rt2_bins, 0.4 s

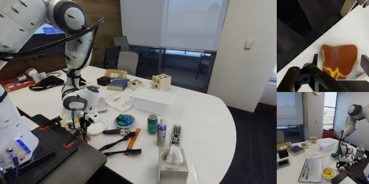R 267 16 15, -28 24 -93, 65 76 0, 77. Camera -61 -624 649, 75 48 -46, 52 -85 -2

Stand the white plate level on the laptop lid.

0 136 128 157 124 131 125 36
